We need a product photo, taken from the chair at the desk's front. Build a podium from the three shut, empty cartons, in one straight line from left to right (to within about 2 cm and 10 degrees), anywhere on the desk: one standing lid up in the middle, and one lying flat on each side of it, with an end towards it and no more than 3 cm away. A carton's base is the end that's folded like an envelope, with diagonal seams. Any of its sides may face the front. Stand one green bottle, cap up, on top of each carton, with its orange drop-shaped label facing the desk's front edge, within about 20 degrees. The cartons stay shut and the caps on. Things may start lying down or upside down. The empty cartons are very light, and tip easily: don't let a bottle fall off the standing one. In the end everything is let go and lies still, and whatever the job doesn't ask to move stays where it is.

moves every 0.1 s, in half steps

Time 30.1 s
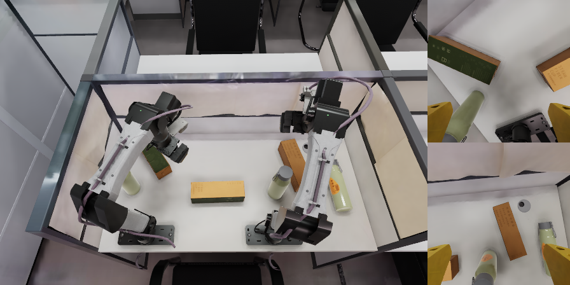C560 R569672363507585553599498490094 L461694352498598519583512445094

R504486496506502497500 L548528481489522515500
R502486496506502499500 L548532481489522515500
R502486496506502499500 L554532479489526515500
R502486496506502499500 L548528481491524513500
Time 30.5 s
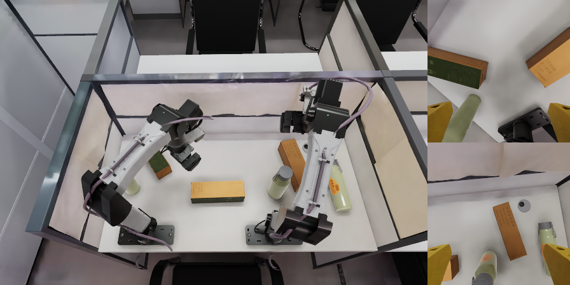C560 R569672363507585553599498490094 L471699348493599513572514432094

R504486496506502497500 L550532479489524513500
R504486496506502497500 L556534477489526515500
R504488496506502497500 L552530479491524513500
R502488496506502499500 L554534479491524513500
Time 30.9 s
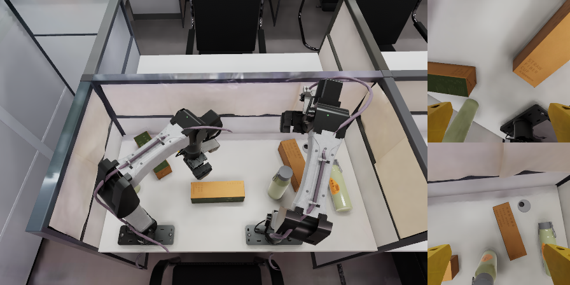C560 R569672363507585553599498490094 L480706344488599507560513421094

R502488496 L556532479493526513500
R502488496 L554530481493526513500
R504488496 L556534481493526513500
R504490496 L561532482495528513500
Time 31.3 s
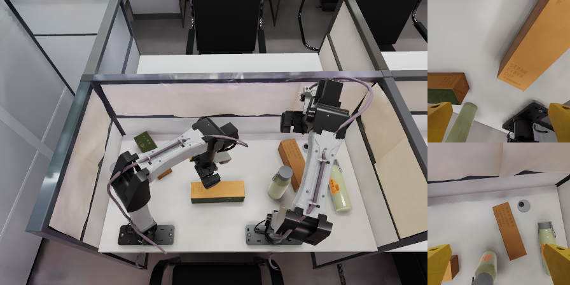C560 R569672363507585553599498489094 L487713338479598502548512413094

R504488496 L561526484497528508500
R502488496 L565526484497532508500
R502488496 L571526483495534507500
R502490498 L565520486496532504500
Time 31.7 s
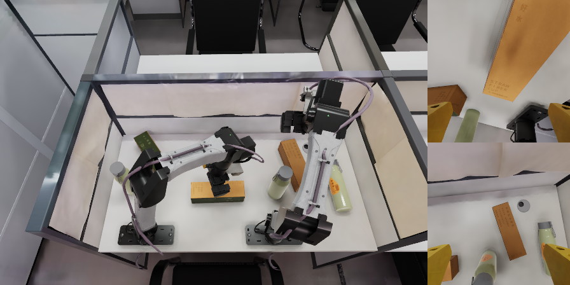C560 R569672363507585553599498489094 L496720334472596500533510406094

R502488496 L571514487492536503500
R502490496 L579504491492538499500
R502488496 L568500494492532497500
R502490496 L560496492489530495500
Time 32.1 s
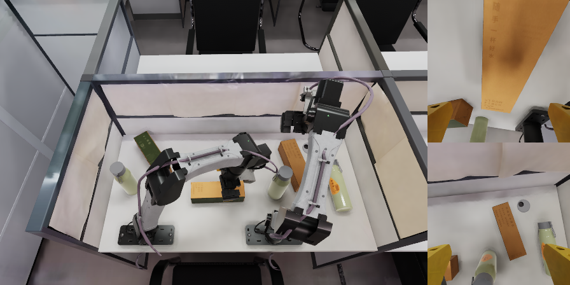C560 R569672363507585553599498489094 L506722332470595501518507402094

R502488498 L556490495489528493500
R502490498 L556490495491526491500
R502490496 L542506494491520491500
R502490496 L528514493491516493500
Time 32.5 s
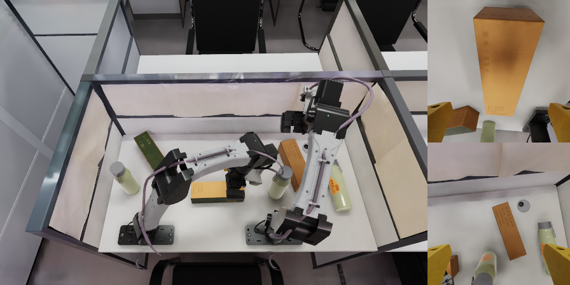C560 R569672363507585553599498489094 L511722332471596501508503400094

R502490496 L522520496493512493500
R502490498 L516520495493510495500
R502490498 L507522493494508499500
R502490498 L503524492494506501500
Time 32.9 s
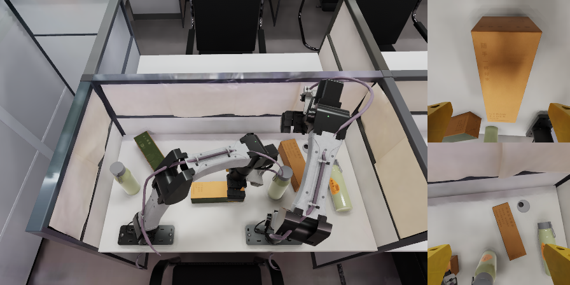C560 R569672363507584553599498489094 L512724333474596501505502400094

R502492498 L501524494494504501500
R502492498 L501524494494504501500
R502492498 L501520494496504498500
R502492498 L503514494496504498500
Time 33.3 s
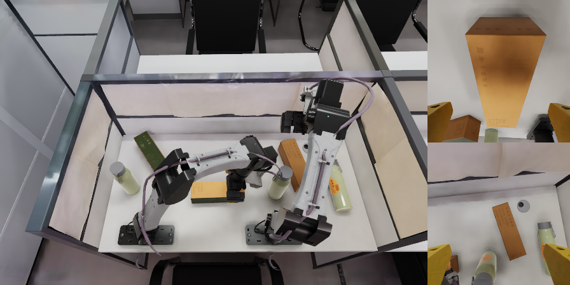C560 R569672363507584553599498489094 L512727332473596501505502400094

R502492500 L503508494
R502494500 L506502495
R502494500 L506502495
R502496500 L506502495
R500496500 L506502495
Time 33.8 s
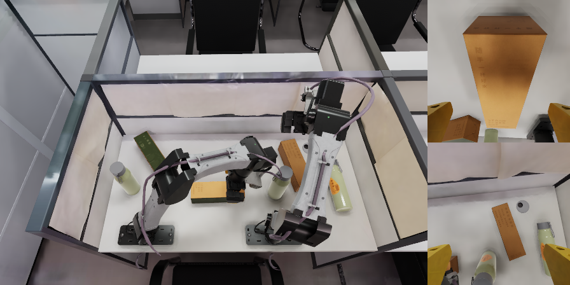C560 R569671362508584554599498489094 L512728332473596500504502400094

L506502495
L506502495
L504502498
L504502498
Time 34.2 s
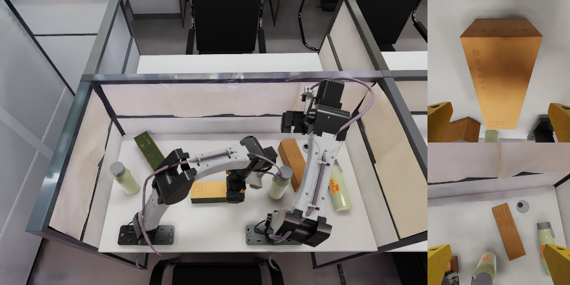C560 R569671362508584554599498489094 L512728332474596499503500400094

hold
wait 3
L498522498
L494544499
L484558496
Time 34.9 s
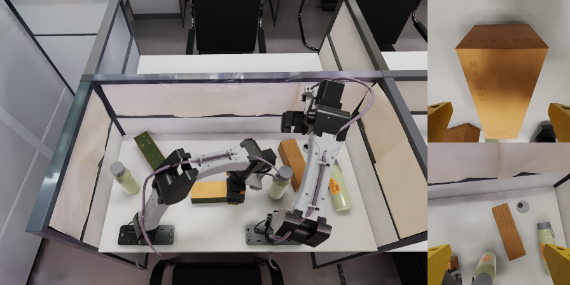C560 R569671362508584554599498489094 L512733332475597500503501400094

L480560496
L480550498
L482542498
L484530500
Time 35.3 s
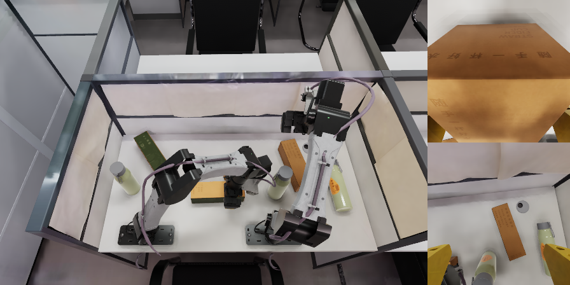C560 R569671362508584554599498489094 L510742331475597500503500400094

L486522501
L490512503498498502495
L494506503500498502495
L494504503500498502494
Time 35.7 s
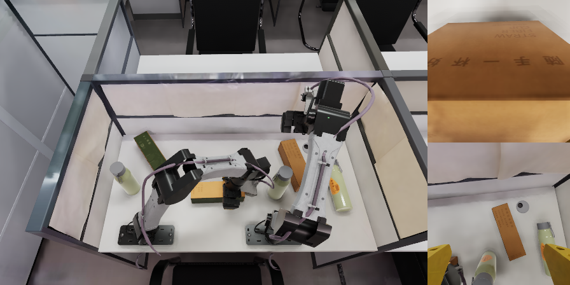C560 R569671362508584554599498489094 L510743331474597500502500400089

L494504503500498502494
L494504503500498502494
L494504503500498502494
L494504503500498502494
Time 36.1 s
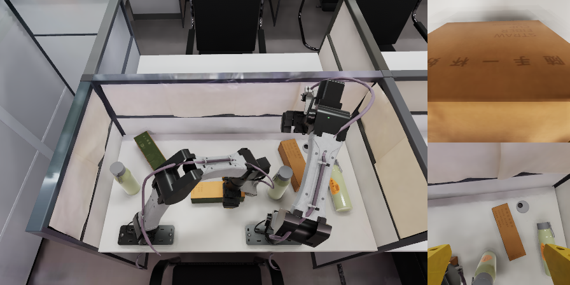C560 R569671362508584554599498489094 L509743331474597499502500400080

L496502502500498502494
L496502502500498500494
L498502502500498500494
L496500502500498500494
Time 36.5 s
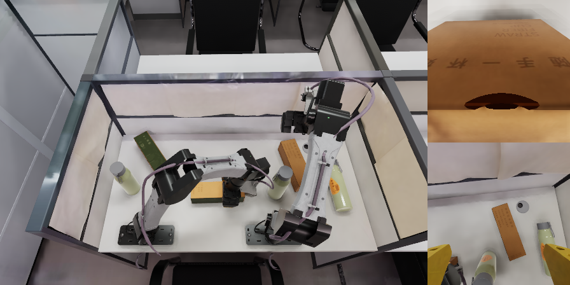C560 R569671362508584554599498489094 L509744330474597499502500400071

L498500504500498500494
L498500504500498500494
L498500504500498500494
L498500504500498500494
